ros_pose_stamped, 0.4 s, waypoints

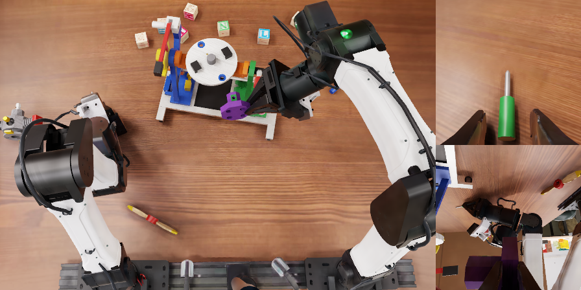R 315 -27 231, -14 72 -68, -99 -12 8, 12. L 411 349 14, 86 35 -38, 37 -93 0, 35. Camera 37 35 886, 30 0 -95, -1 -100 -1
right_pose: {position: {x: 0.3153, y: -0.0267, z: 0.2306}, orientation: {x: -0.673, y: 0.621, z: 0.323, w: 0.237}}
right_gripper: {position: 0.0121}
left_pose: {position: {x: 0.4111, y: 0.3485, z: 0.0143}, orientation: {x: -0.816, y: -0.157, z: -0.546, w: 0.106}}
left_gripper: {position: 0.0351}

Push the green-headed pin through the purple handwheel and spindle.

right_pose: {position: {x: 0.3141, y: -0.0264, z: 0.2311}, orientation: {x: -0.674, y: 0.620, z: 0.325, w: 0.237}}
right_gripper: {position: 0.0000}
left_pose: {position: {x: 0.4110, y: 0.3493, z: 0.0150}, orientation: {x: -0.816, y: -0.159, z: -0.546, w: 0.107}}
left_gripper: {position: 0.0000}
